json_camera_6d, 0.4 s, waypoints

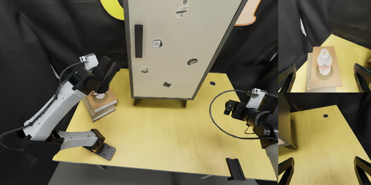R 451 64 582, 27 -24 93, 95 25 -21, 97. L -219 -88 617, -44 -35 83, 87 -38 30, 98. Camera 781, 0 -64 -77
{"right": {"position": [0.451, 0.064, 0.582], "rotation": [0.181, -0.939, -0.291, 0.947, 0.247, -0.206], "gripper": 0.097}, "left": {"position": [-0.219, -0.088, 0.617], "rotation": [-0.215, -0.856, -0.470, 0.874, -0.383, 0.299], "gripper": 0.098}}

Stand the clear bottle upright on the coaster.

{"done": true}
